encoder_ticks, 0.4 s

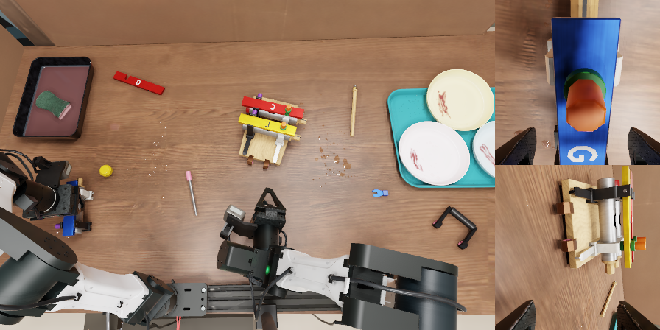R joints 76 106 40 -1 66 -15, 225 7 70, 92 -7 -38, 36 -20 91, 52. L joints 49 106 69 -53 0 43, 215 496 59, 1 0 -100, 10 -99 0, 59. Camera 63 38 795, 33 2 -95, -2 -100 -3
2910,3253,2506,2032,2794,1881,52,2608,3251,2834,1447,2046,2536,59

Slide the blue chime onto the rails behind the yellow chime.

2910,3253,2506,2032,2794,1881,52,2607,3250,2838,1442,2045,2534,0
